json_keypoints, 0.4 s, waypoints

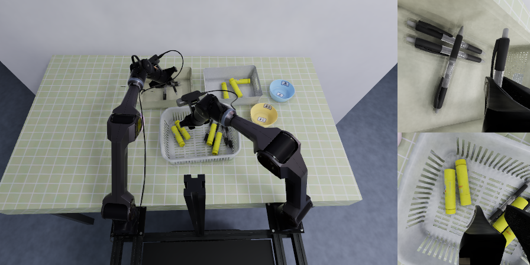R 337 43 114, 27 18 -94, 43 -90 -5, 34. L 591 160 79, 41 -38 -83, 24 -83 50, 12. Camera -138 14 894, 48 2 -87, 0 -100 -2
{"right": {"points": [304.5, 21.1, 227.7, 325.7, 67.2, 115.6, 349.0, 18.4, 113.0]}, "left": {"points": [541.6, 205.4, 178.8, 594.8, 146.9, 87.1, 587.0, 173.7, 71.1]}}

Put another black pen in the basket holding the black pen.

{"right": {"points": [268.0, 59.0, 215.0, 288.3, 109.3, 104.5, 311.6, 59.5, 99.9]}, "left": {"points": [548.0, 208.2, 135.1, 595.9, 154.6, 38.4, 590.3, 171.1, 28.6]}}
